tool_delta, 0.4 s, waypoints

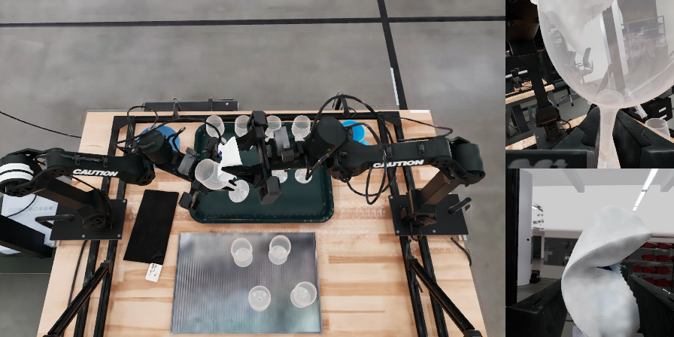R -59 582 292, -95 -26 -17, -16 -4 99, 39. L -60 735 296, 89 -9 -44, -41 22 -89, 8. Camera 1047, -1 91 42, 100 1 0

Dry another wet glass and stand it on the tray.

R500500500500500500496 L499499500536500486492
